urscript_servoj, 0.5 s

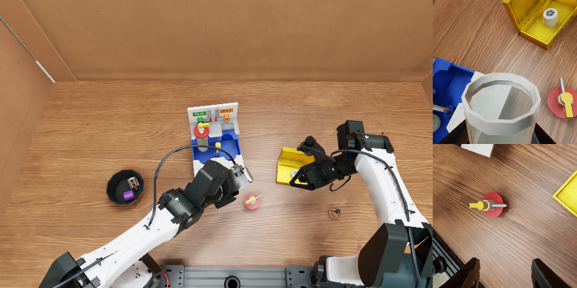R joints -5 87 67 -74 -34 -34, 256 -183 170, 1 56 -83, 45 -74 -50, 41. L joints -43 69 41 -13 0 24, 259 10 173, 55 -51 -66, -82 -49 -30, 38. Camera -18 47 923, 46 1 -89, 1 -100 -1
servoj([-0.0950, 1.5151, 1.1777, -1.2847, -0.5961, -0.5901]) # right
rq_move(144) # right
servoj([-0.7528, 1.1998, 0.7165, -0.2337, -0.0011, 0.4173]) # left
rq_move(153) # left

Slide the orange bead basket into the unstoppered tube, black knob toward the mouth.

servoj([-0.2182, 1.4768, 1.1369, -1.3209, -0.2956, -0.5041]) # right
rq_move(159) # right
servoj([-0.9450, 1.2131, 0.5717, 0.0442, -0.4738, 0.4405]) # left
rq_move(180) # left
